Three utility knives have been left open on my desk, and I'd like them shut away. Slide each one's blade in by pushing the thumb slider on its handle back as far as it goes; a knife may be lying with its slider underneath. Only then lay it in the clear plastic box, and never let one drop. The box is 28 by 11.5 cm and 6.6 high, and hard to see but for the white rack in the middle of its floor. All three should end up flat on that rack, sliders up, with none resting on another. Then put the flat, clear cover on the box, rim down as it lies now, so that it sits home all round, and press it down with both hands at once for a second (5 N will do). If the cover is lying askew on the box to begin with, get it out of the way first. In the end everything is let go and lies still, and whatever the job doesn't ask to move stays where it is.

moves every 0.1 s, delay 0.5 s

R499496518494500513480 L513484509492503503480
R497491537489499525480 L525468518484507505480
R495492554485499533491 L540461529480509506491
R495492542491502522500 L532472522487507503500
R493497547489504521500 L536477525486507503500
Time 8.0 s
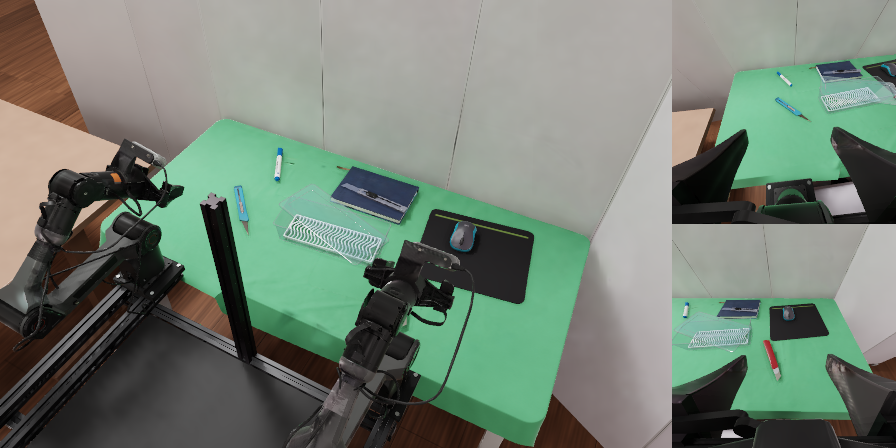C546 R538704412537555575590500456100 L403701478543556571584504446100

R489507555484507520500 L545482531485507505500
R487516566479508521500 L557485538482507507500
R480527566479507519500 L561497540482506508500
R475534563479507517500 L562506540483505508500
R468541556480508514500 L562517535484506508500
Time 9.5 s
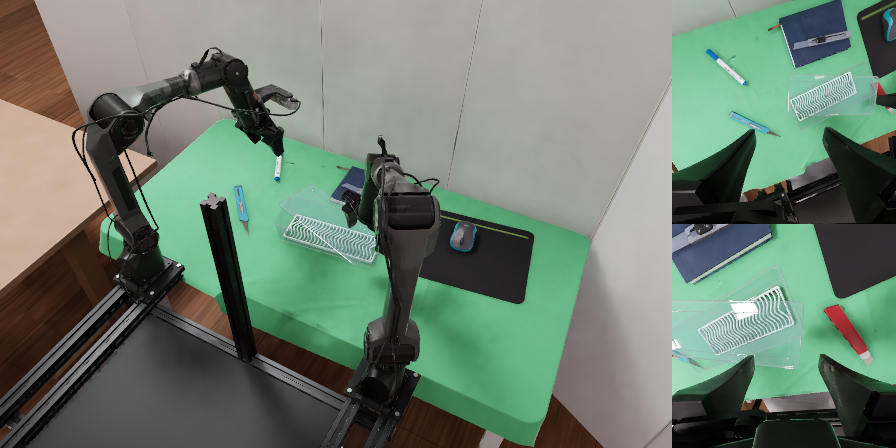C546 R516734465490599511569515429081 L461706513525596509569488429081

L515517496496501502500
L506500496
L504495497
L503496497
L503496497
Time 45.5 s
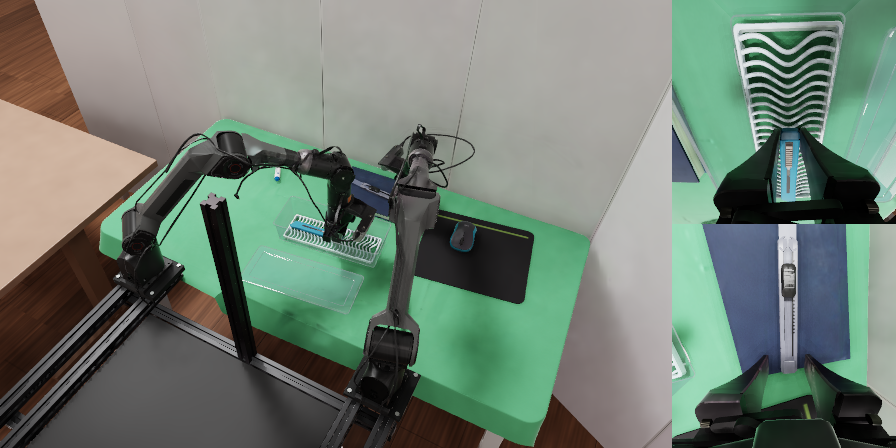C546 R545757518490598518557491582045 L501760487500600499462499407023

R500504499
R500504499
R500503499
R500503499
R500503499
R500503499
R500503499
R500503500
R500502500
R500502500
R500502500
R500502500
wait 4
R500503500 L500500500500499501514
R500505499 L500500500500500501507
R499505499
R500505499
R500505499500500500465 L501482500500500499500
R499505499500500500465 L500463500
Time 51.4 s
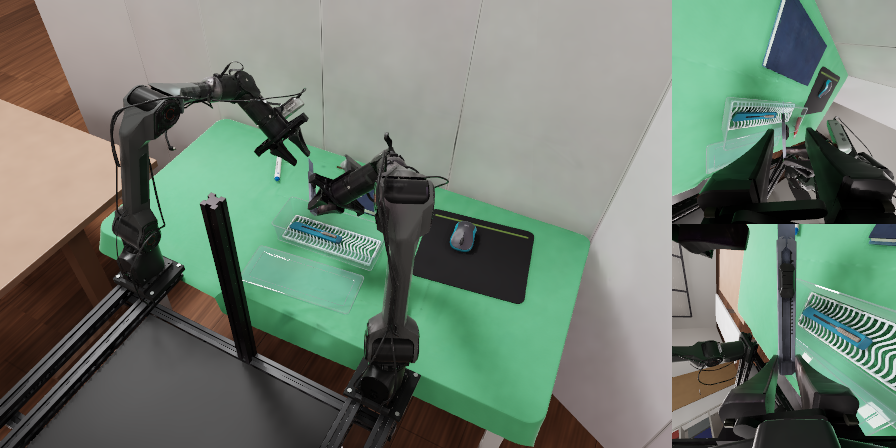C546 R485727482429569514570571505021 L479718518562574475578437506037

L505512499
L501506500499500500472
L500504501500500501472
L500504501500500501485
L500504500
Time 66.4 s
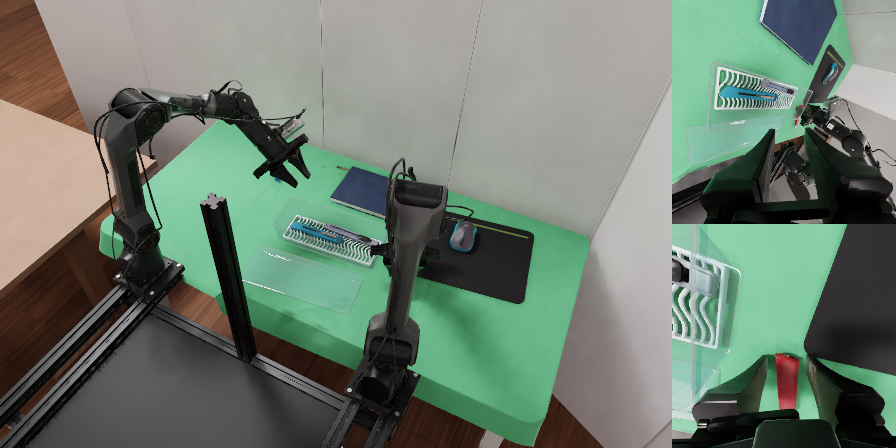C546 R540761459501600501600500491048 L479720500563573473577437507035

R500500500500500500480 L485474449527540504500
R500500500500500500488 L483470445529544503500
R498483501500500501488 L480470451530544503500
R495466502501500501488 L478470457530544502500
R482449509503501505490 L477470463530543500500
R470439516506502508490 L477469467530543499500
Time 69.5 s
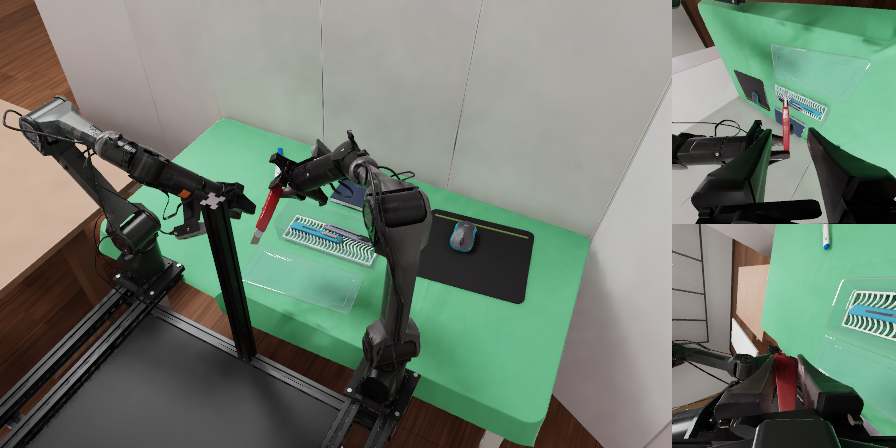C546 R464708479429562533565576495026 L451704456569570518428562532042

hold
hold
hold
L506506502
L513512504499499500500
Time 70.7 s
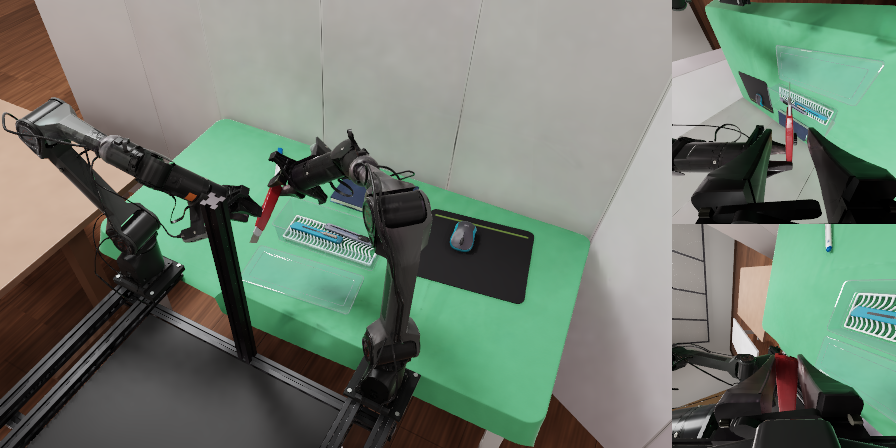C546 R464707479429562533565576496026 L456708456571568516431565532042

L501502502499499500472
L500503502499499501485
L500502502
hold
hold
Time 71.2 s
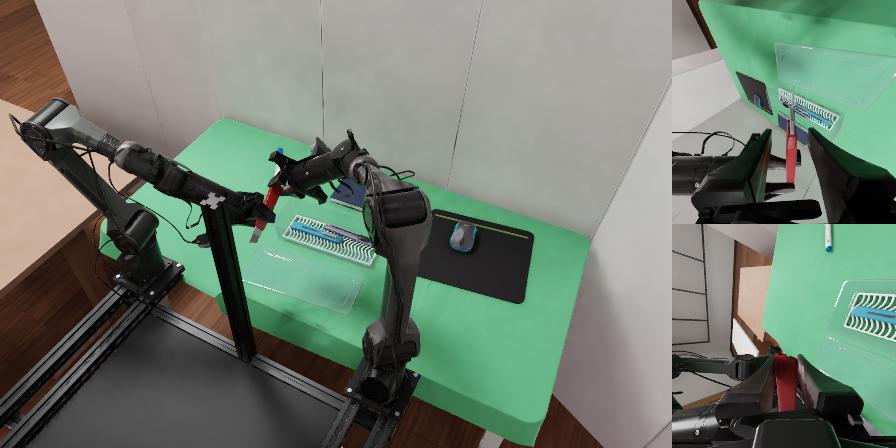C546 R464707479429562533564576496026 L461713457571568515431565532029

hold
hold
hold
hold
hold
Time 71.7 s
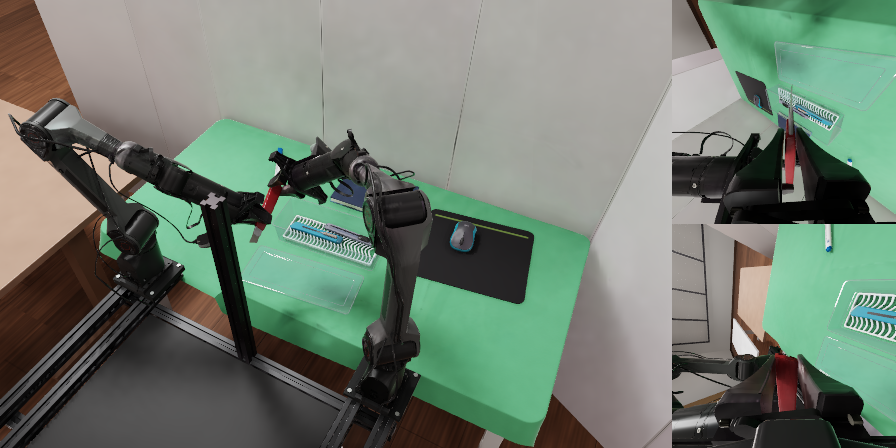C546 R464707479429562533564576496026 L461713457571568516431565532014

L503497512
L506495523
L508494529
L508494528
R499502497 L507494527
R497502495 L506494526502500499500
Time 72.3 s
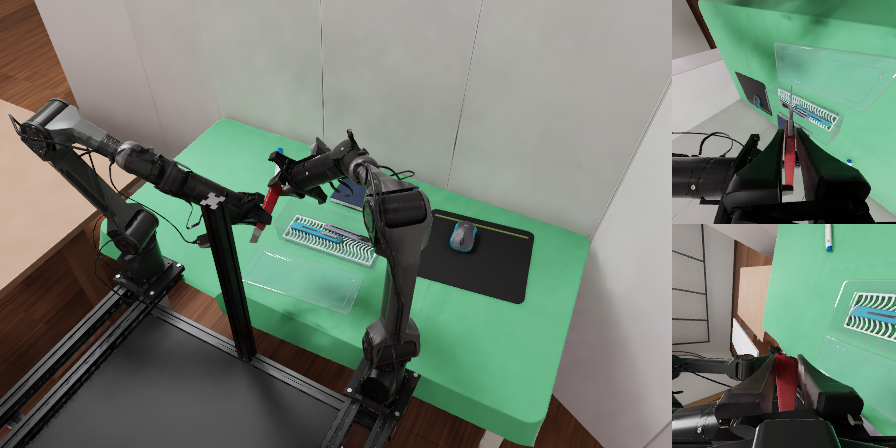C546 R464707479429562533565576496026 L461713458571569515431565531014

R497502495 L504496518
R497502495 L502497511
R497502494 L501498507
R497502494 L500498506
R497502494 L500498506501498500486
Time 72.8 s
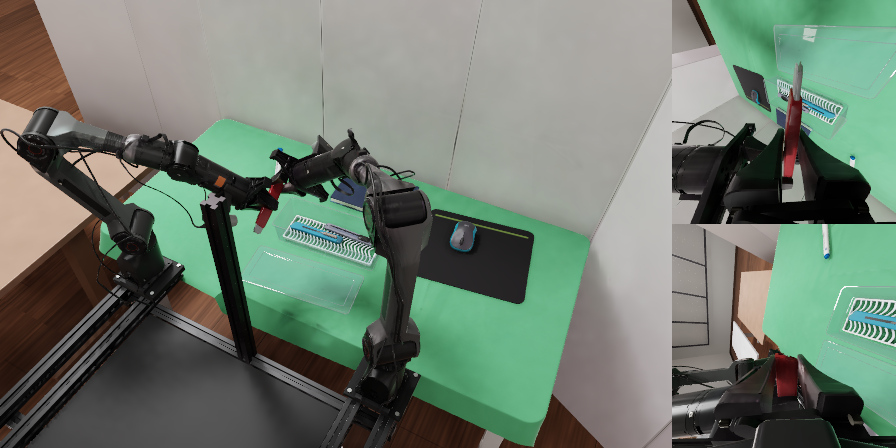C546 R465706481430562536565576496026 L465711469571569514430565530014

R497502494 L500498506501498500486
R497502495 L500498506501498500487
R497502495 L500498506501498500487
R497502494 L500498505501498500487
R497502494 L498500496
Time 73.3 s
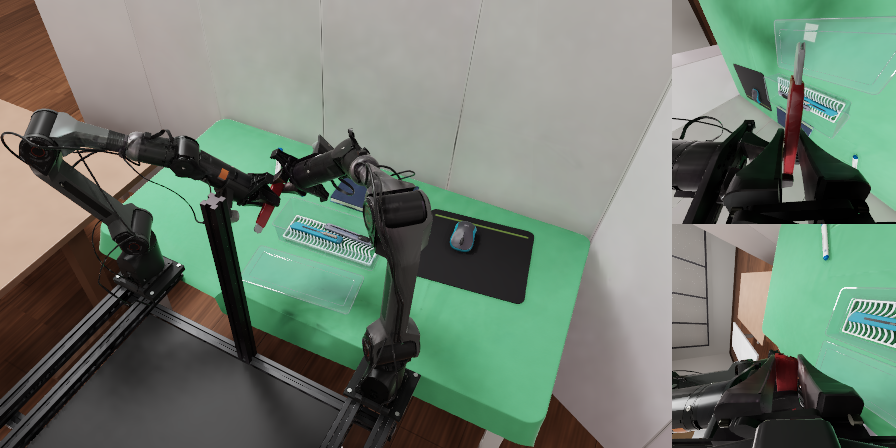C546 R465706481430562536565576496026 L465711470571569514431565531014

R497502494 L495502487
R497502495 L495502489
R498501498 L496501494
L497500497
R500499503 L497500498
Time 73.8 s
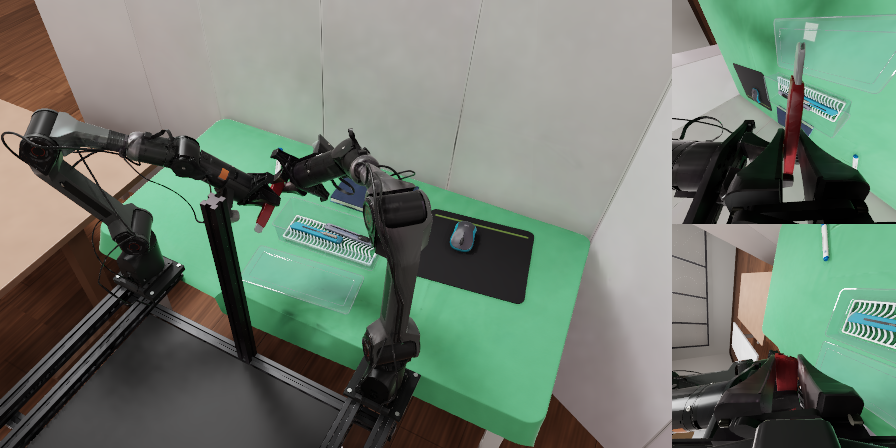C546 R465706481430562536565576496026 L465711469571569514431565531014

R500499503 L497500498
R500499503 L497500498
R501500503 L498500498
R501500502 L498500499
R502500502
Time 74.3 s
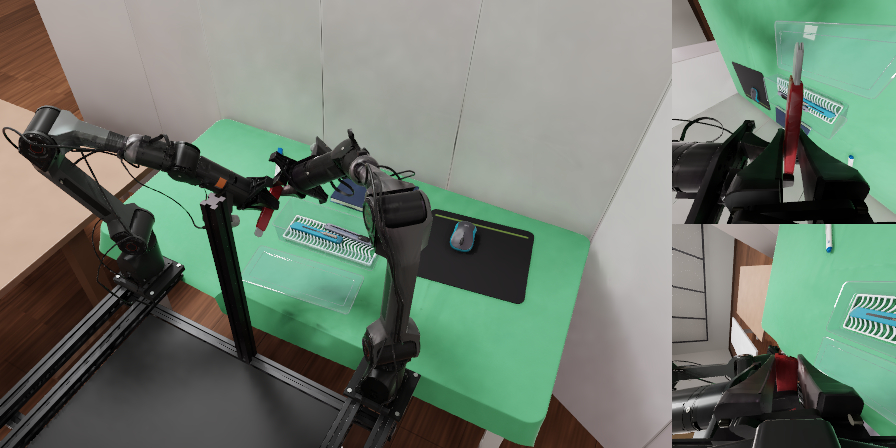C546 R464707479429562533565576497026 L465712467571569516430565529013

R502500502
R502500503
R502500502
R502499502
R502500502500502500524
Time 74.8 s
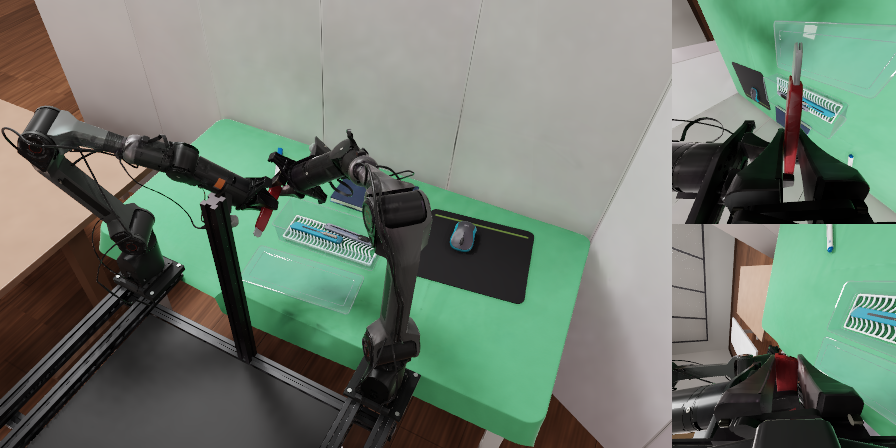C546 R464707479429562533565576498026 L464712467571569516430565530013

R502500502500502500524
R502500503501501500515
R503500504504499498500
R503500504504499498500
R503500503503499498500
R522484493
R541467483
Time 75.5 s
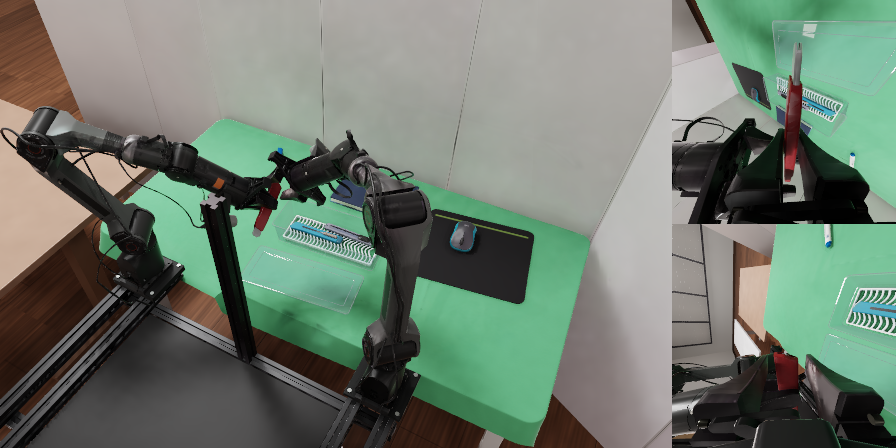C546 R463707478428562533563577493048 L464712467571569517430564532013

R549463472504498498500
R545469465505497496500
R527490455513493493500 L501500500483485496490
R512508447519489490500 L500500500467470492490
R501520442525486488500 L500500499455459490490
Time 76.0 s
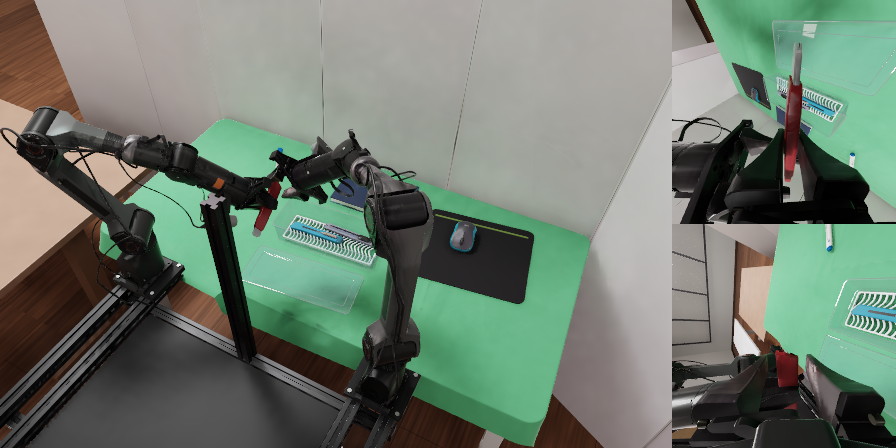C546 R466704477428561533564577496048 L464712467571569517430564532013

R495523442528486488500 L501500499451455488490
R495514464521491493500 L501500499450454488490
R498506486511496497500 L501500500450454488490
R500500500504500499500 L501499500451454488490
R500499503 L501499499451454488490
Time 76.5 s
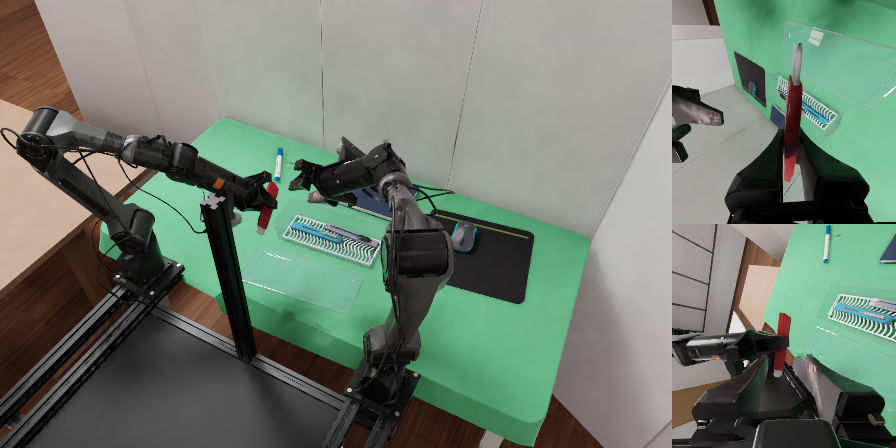C546 R479696459429561537569571515048 L464712467571569516430571504013

R500499503 L501499499450454488490
R500500502 L501499500451454488490
L501500500451454488490
L501500499451454488490
L501500499451455488490
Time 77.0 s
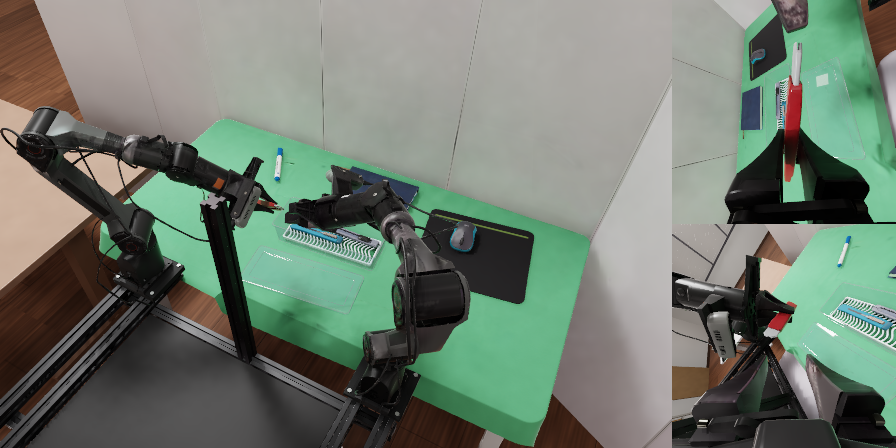C546 R478700446430558541571560536048 L464712467570569516475545414013

L501500498452455488490
L501500498452455488490
L501499498452455488490
L501500499468471492490
L501500499485486496490
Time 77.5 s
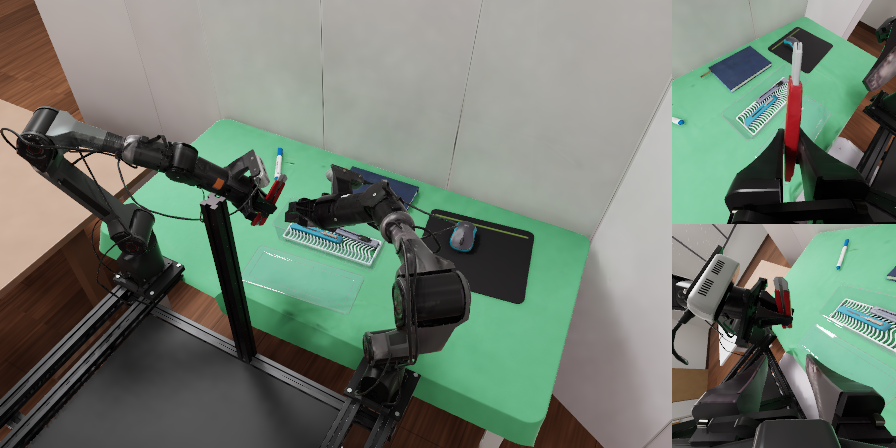C546 R478700447430558542571560536048 L464712468570569517543478412013

L501499499496497499490
hold
hold
hold
hold
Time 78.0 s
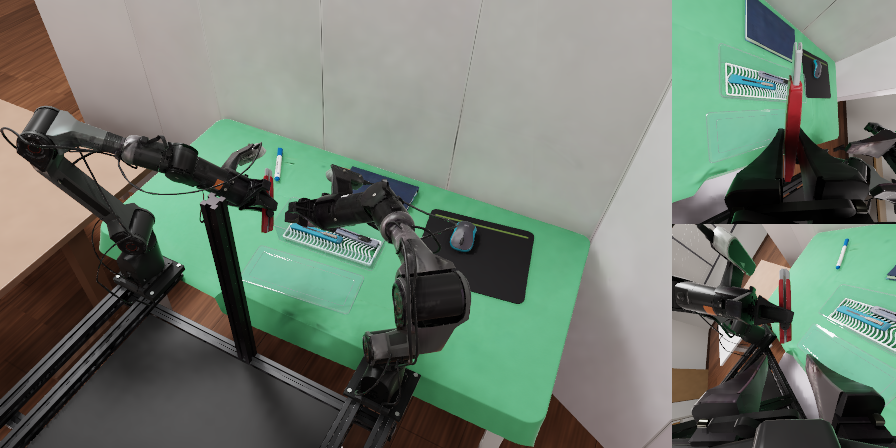C546 R478700447430558542571560536048 L464711468570569517570436468013

hold
R488511505
R476521510500499500500
R468530514
R466534515499499500500
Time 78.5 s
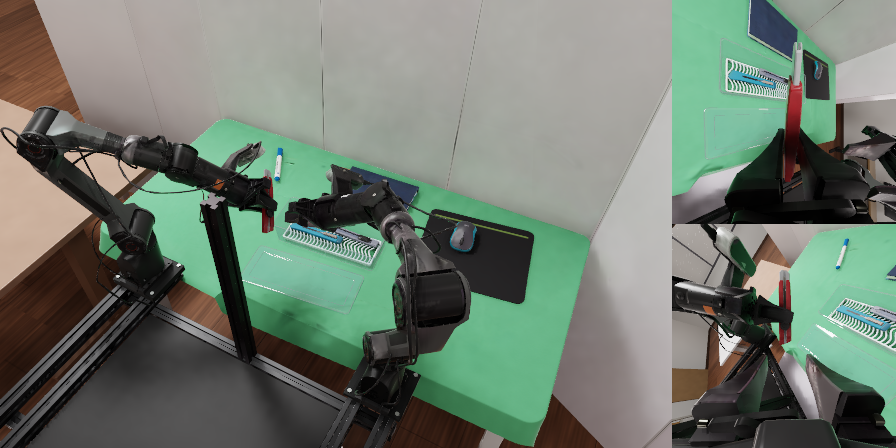C546 R478700447430558542571560536048 L464712467570569516570435471013

R474526513
R482519510
R487513508
R488512507
R488511506
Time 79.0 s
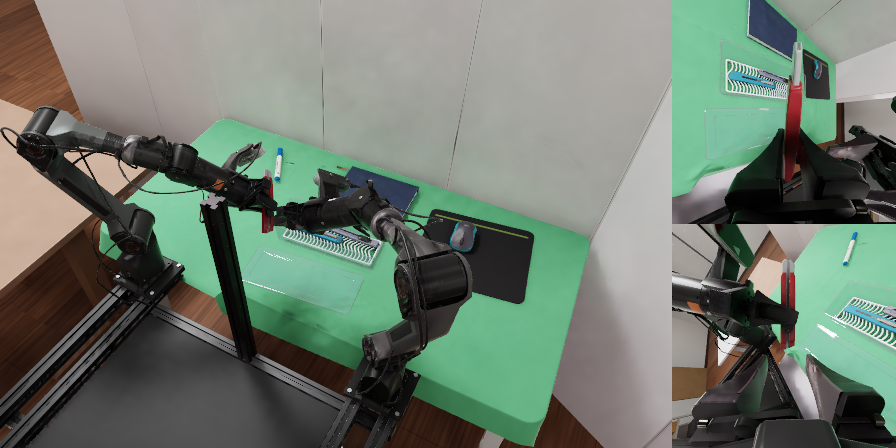C546 R469707450430558541571560537048 L464712467570569516570436470013

R488510507
R491506505
R495502504
R497499503500500501465
R498499503500499501465
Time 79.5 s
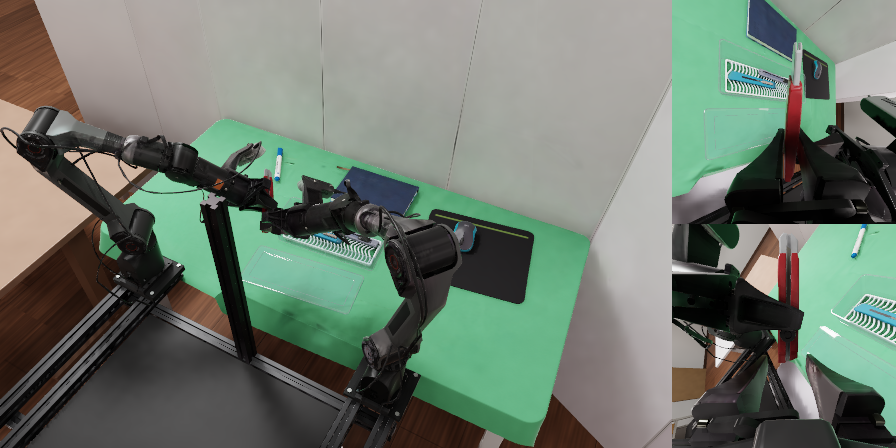C546 R462714453430558541571560537048 L464711467570569516570435470013

R498499502500499501480
R498499502500499501488
R498499501500499501488
R498499501500499501488
R498499501
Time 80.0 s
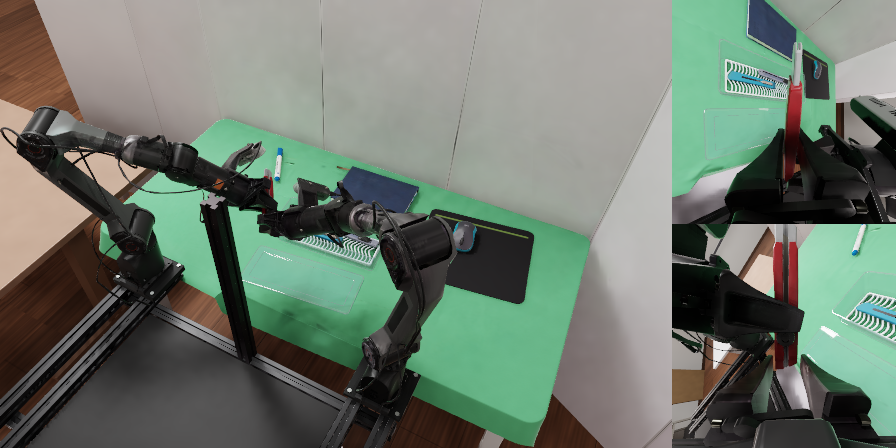C546 R461716454430559541572559536030 L464711467570569516570435470013

hold
hold
L501499498
L501499498
L501499498
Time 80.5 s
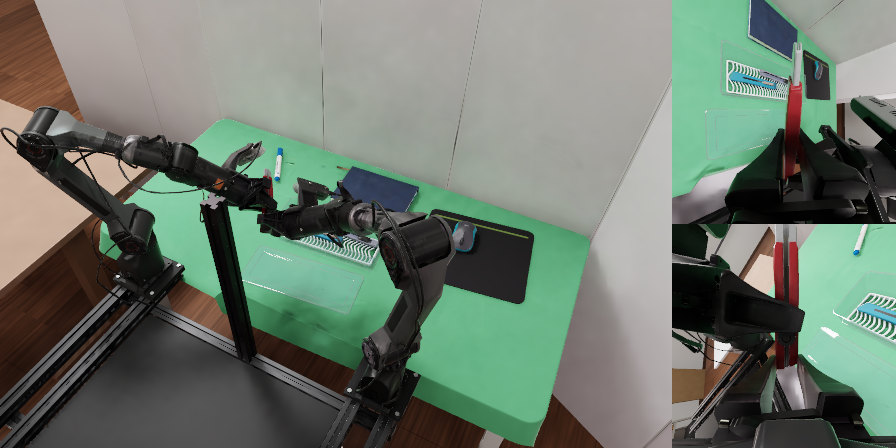C546 R461716455430558541571560537026 L464712468570570517571436470013

L501499498
hold
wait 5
L501499499500501499528
L501499499500501499528
L501500499500501499520
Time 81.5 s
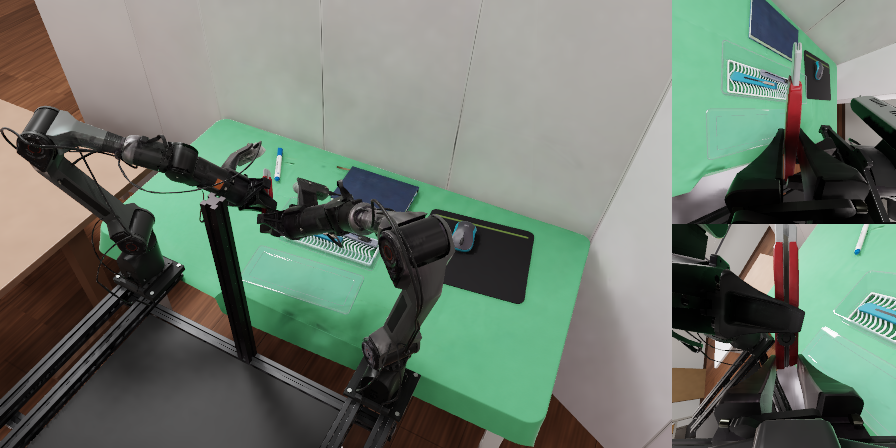C546 R461716455430558540571560537026 L464712468570570517571436471013

R502501498 L498503503
R502503497 L496504505501498502500
R502503497 L496504505501498502500
R502503498 L496504504
R502503498 L487495501
R502502498 L477485499
R502502498 L471477496
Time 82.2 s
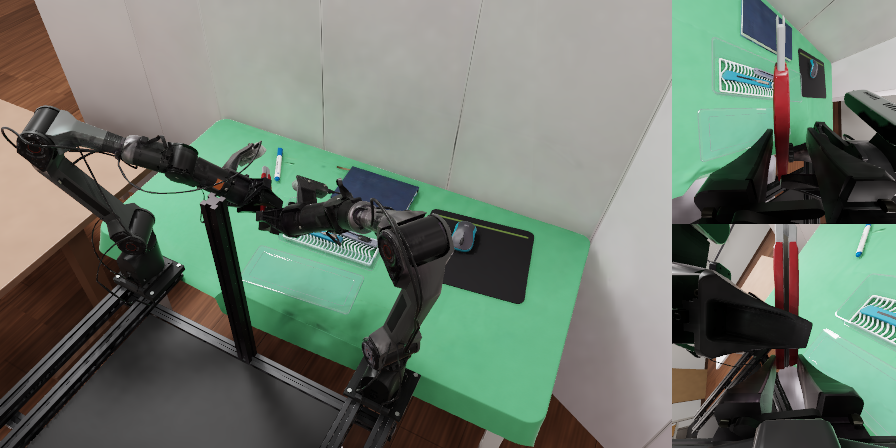C546 R460715456429557541570561537026 L465710466572568515568434469040

L470473494
R507507511505489491490 L480481495
R514514522510477482490 L490491497
R526523528511469475490 L496497498
R536531528510466472490 L499497499
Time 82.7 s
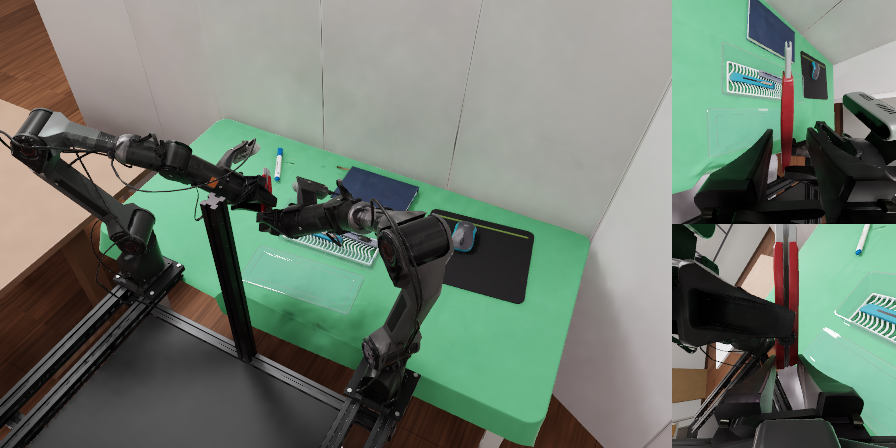C546 R460716455429558540571561536026 L460707467571568517570435470040

R548536524505467472490 L502522501499502511540
R556539521502469472490 L505547502500505522540
R563538517498472474490 L504565504498506528524
R567536513496475475490 L503571504496507530505
R570532509493479477490 L499571505493507528500
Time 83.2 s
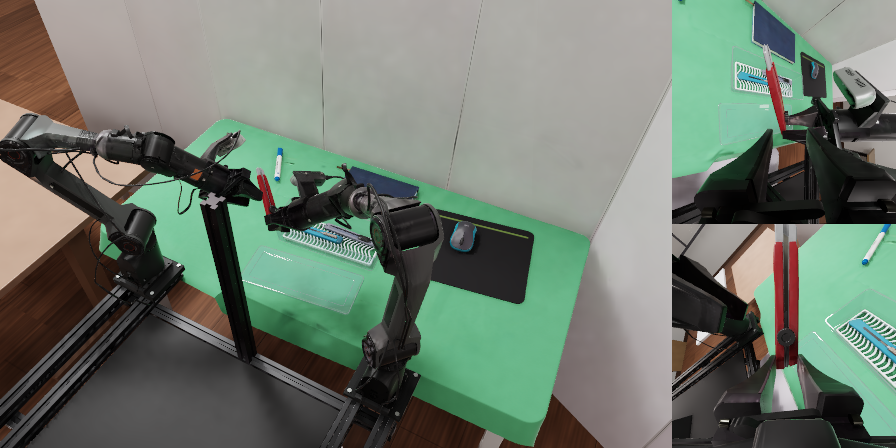C546 R467722463434570528568539562026 L455703465571569517570436469040

R572529507492481478490 L496570505491507526500
R574526504490483479490 L492568504488505523500
R575524501489485480490 L489568504487504522500
R551516499492490486490 L494544503491502513500
R526508498495495493490 L499520502495501505500
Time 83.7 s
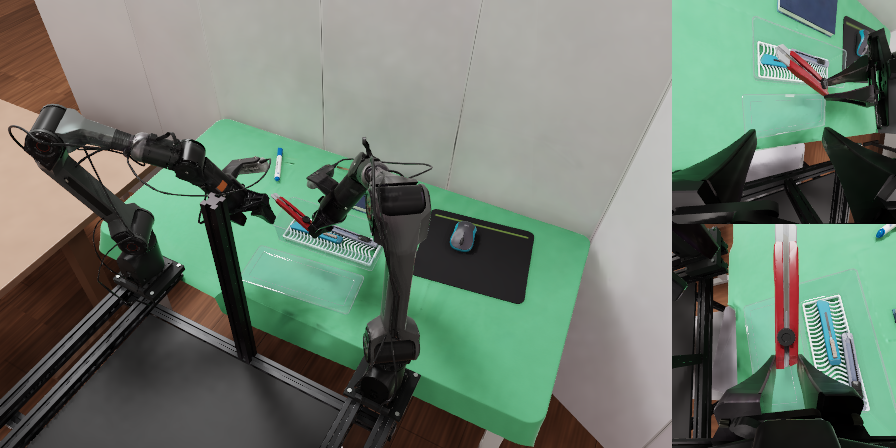C546 R492736470458591504548518586026 L455728467540591510587466465079

R508503499497499498490 L504504502
L504501502
R501502500 L503501501
R501502500 L503501501
L502501501
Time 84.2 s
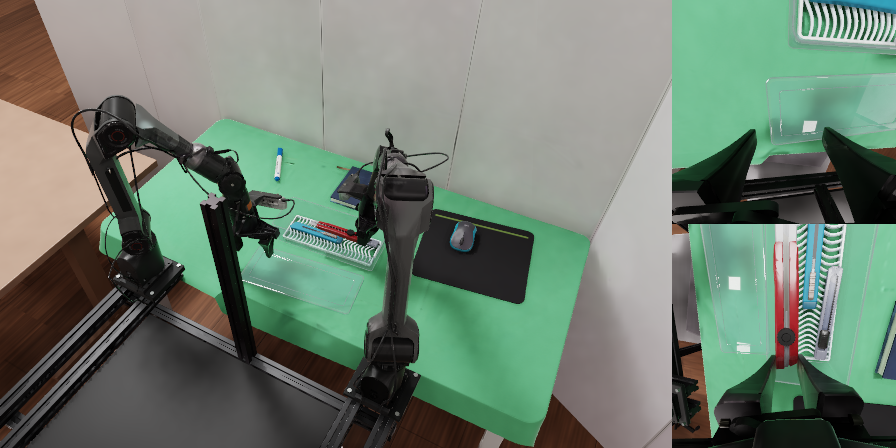C546 R517744471481598489536517592026 L450750468513599494592486463079

hold
hold
hold
hold
R501511500
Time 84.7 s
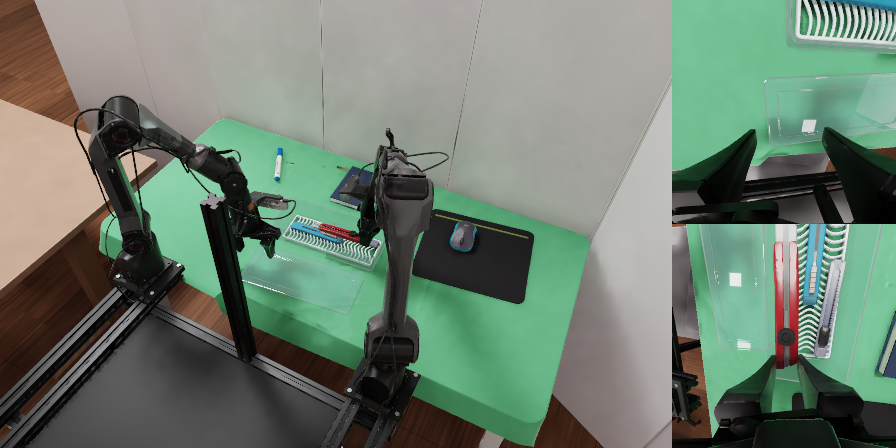C546 R517744471481597488536519592026 L451751468514599494592485463079

R501522500
R501531501
R501536500
R501530500
R500523499
R499516499
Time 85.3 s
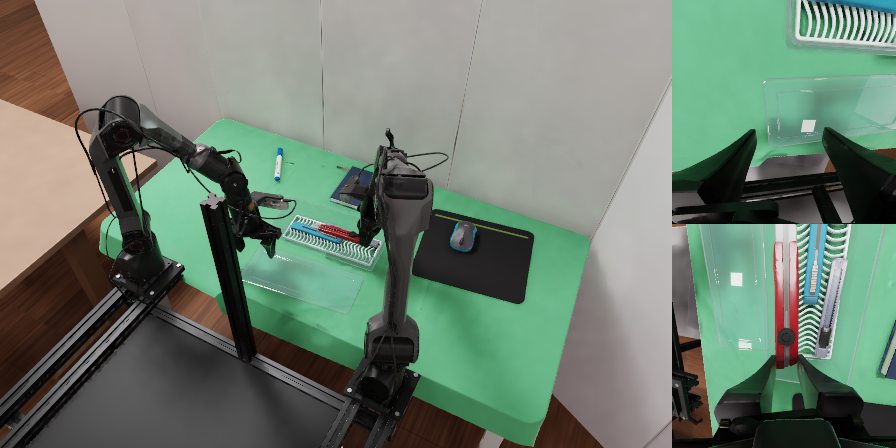C546 R517746471481597486536520591026 L451751468514599494592485464079

R499513499
R499509499
R499505499
R499504498
R499504498
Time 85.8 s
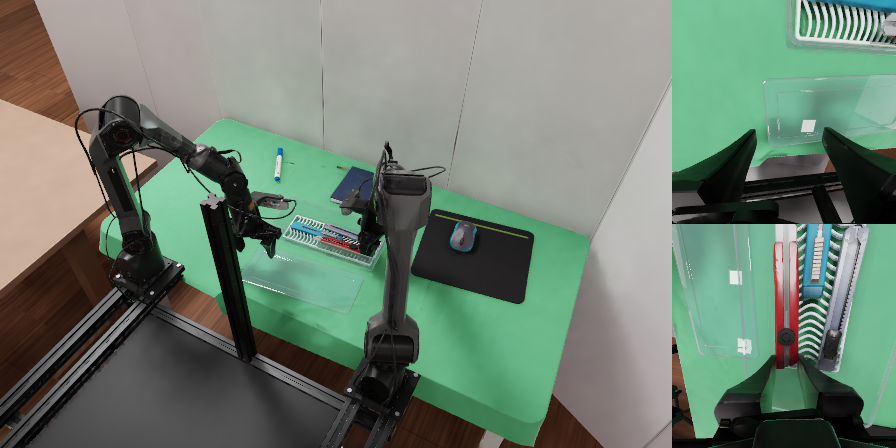C546 R518757471482597487536519591026 L451751468514599494592485464079

R499504498
R499504498
R499503497
R498503497
R499503497
R499503497
R499503497
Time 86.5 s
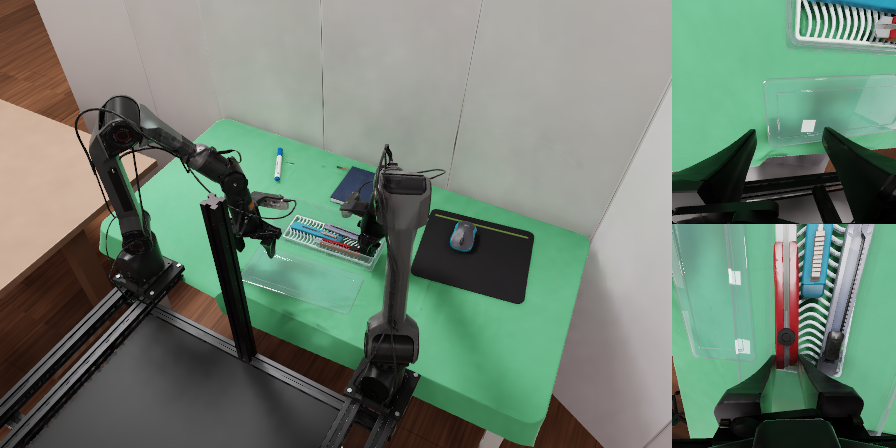C546 R518758471481597487536519591026 L451751468514599494592485464079

R499502497
R499502498
R500502498
R500502498
R500502498
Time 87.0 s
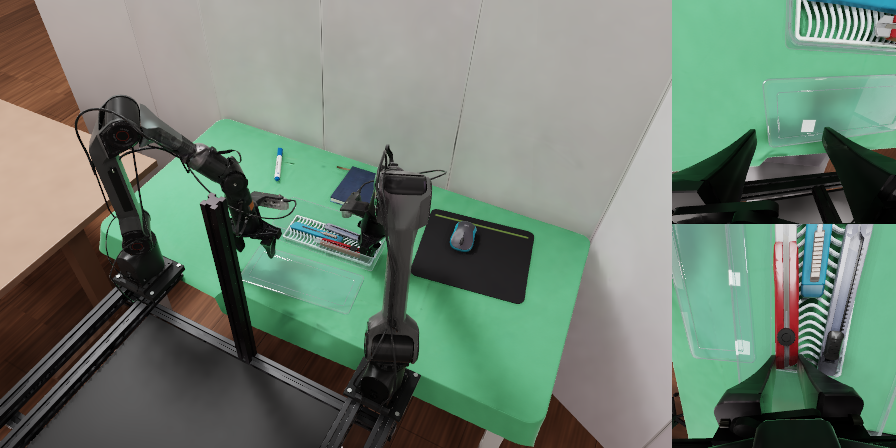C546 R518758471481597488536518591026 L451751468514599494592485464079

R500502499
R500502499
R500502498
R500502499
R500502499
R500502498
R500502499499500500514
R500502499499500500507
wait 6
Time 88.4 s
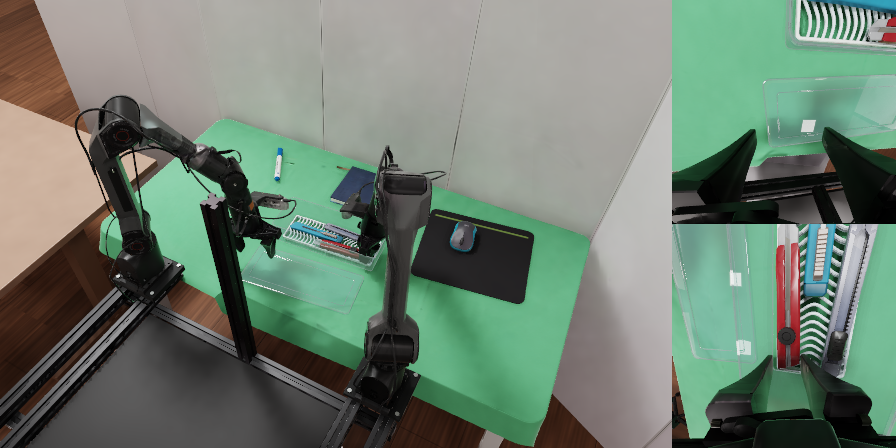C546 R517759471480597487536519591033 L451751468514599494592485464079

hold
R500483501
R500465500
R500444500
R500426502
R495437498503512497540
R490457492503524495540
R485476486500536494533
R484486481498542494513
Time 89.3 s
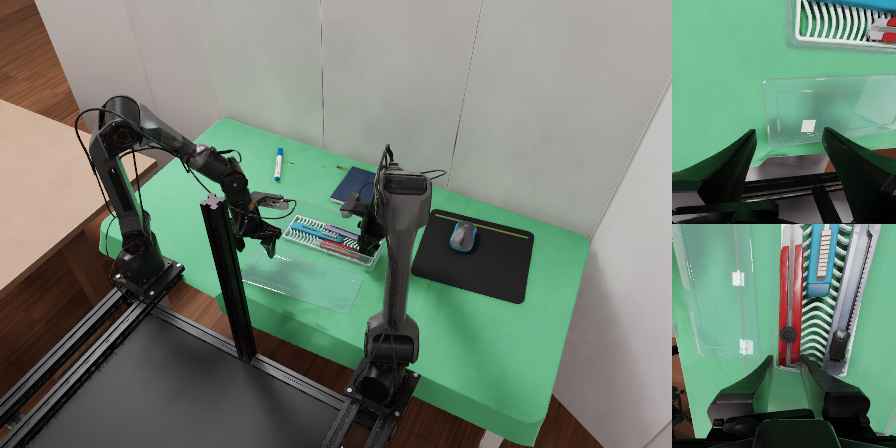C546 R517756470480597485536522591033 L451751468514599494592485464079

R484490481499546495500
R485491481501547495500
R486493481502547495500
R487496481502547496500
R489503480503547497500
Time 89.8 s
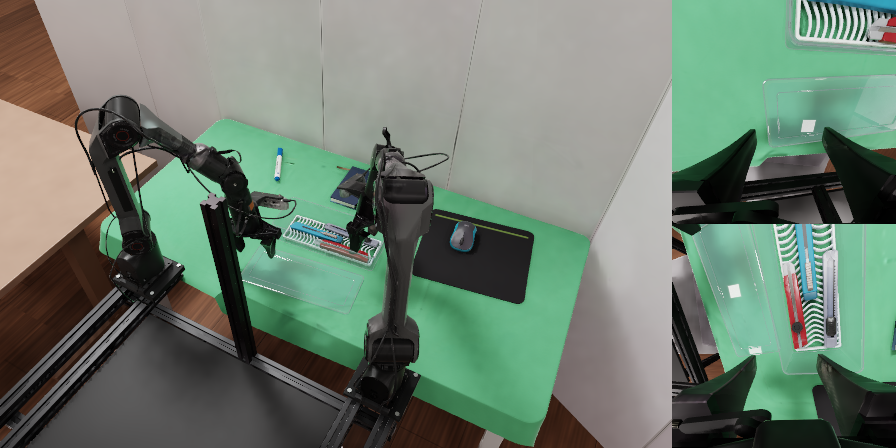C546 R514741466481597487560522577078 L451751468514599494592485464079

R490509479503547498500
R491518478503547499500
R492524478504547500500
R495513489505532501500
R497501500506517501500
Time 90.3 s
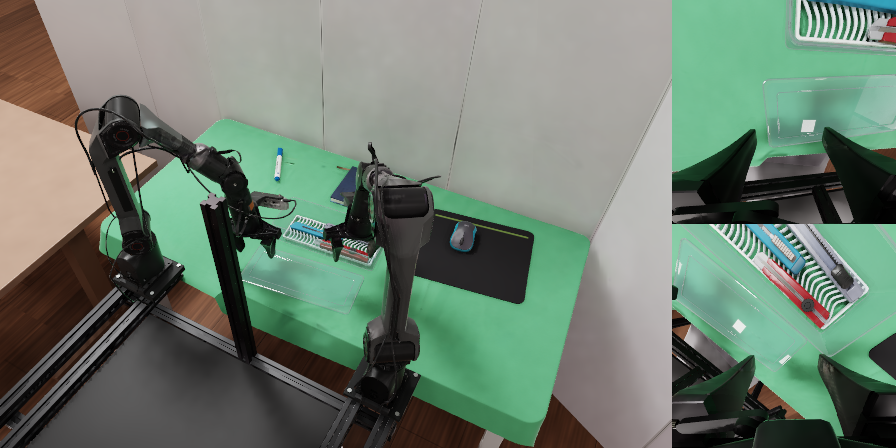C546 R508743456484599493596517523079 L451751468514599494592485464079

R498491508506505501500
R498489508506502501500
R498490506505501501500
R498490506505500501500
R499493504503500500500
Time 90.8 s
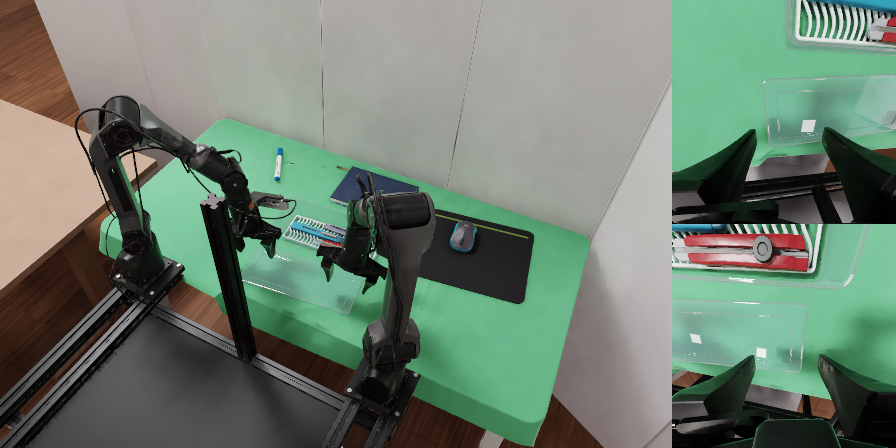C546 R505753444487599500593513465079 L451751468514599494592485464079

R499496502
R500498501
R500498501
hold
hold
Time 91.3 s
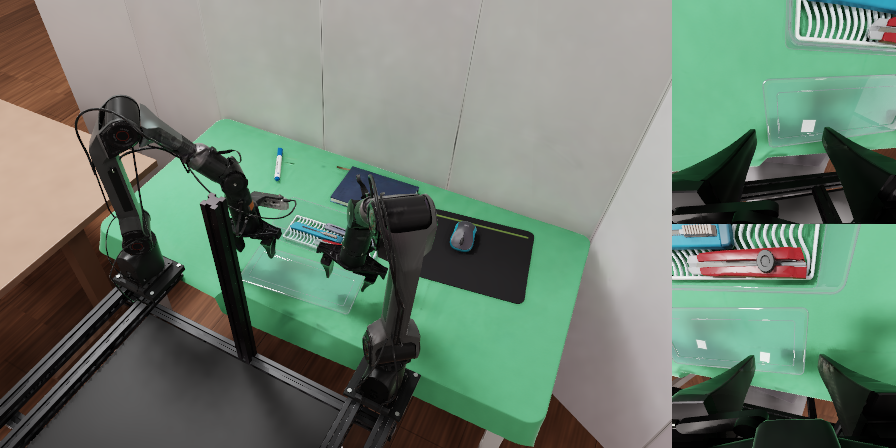C546 R505752446486599504592515464079 L451751468514599494592485464079

hold
R499517501 L501518500
R498535502 L503535500
R497538501 L502536499
R498532498 L499528498
R498518498 L498515499
R498510498 L497507499
